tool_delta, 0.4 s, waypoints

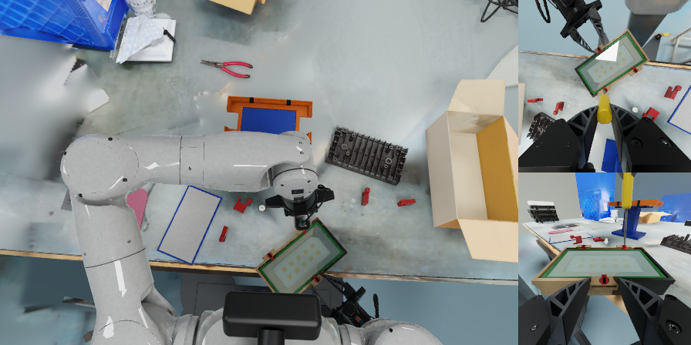R 167 996 5, -59 34 73, 78 0 62, 42. L 102 837 169, 16 98 -14, -98 15 -10, 22. Camera 1038, 0 95 31, 100 0 0

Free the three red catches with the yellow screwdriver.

R500500500500500500458 L493496500495505527478
